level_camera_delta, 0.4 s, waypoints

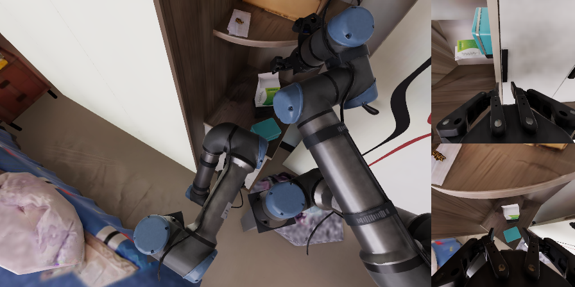R 229 564 526, -13 88 45, 99 12 6, 69. L 71 994 421, 19 0 98, 0 100 0, 30. Camera 1648, 0 91 42, 100 0 0

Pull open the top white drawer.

R483481492505483486499 L500500499500500500501
